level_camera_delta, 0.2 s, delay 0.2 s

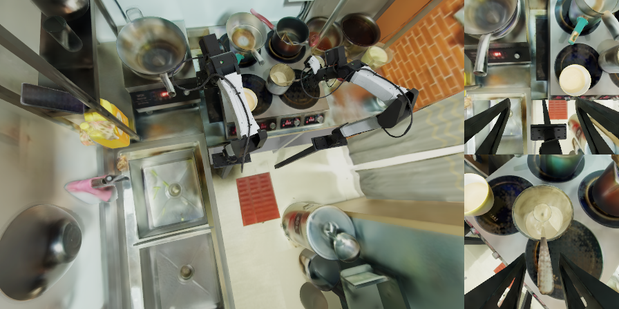R 454 778 611, -47 81 35, 59 0 81, 50. L -10 644 466, -7 90 44, 98 -2 20, 98. Camera 1288, 9 97 23, 100 -9 0

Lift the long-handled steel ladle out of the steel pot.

R502503501500502499499
